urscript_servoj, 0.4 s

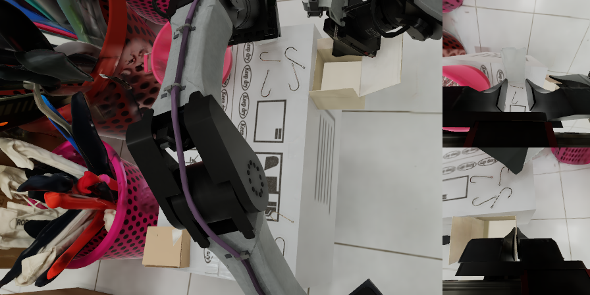R joints 4 114 33 41 -36 -18, 366 -105 -28, 59 62 -51, 67 -73 -12, 2. L joints -29 132 108 -38 4 13, 459 -36 41, 37 -28 -89, -67 -74 -4, 42. Camera 0 5 697, 46 20 -86, -55 -70 -46
servoj([0.0650, 1.9825, 0.5763, 0.7171, -0.6227, -0.3097]) # right
rq_move(250) # right
servoj([-0.5012, 2.3107, 1.8799, -0.6688, 0.0689, 0.2268]) # left
rq_move(132) # left

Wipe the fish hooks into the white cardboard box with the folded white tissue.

servoj([0.0650, 1.9795, 0.5764, 0.7214, -0.6289, -0.3117]) # right
rq_move(254) # right
servoj([-0.5071, 2.3115, 1.8676, -0.6524, 0.0666, 0.2263]) # left
rq_move(255) # left
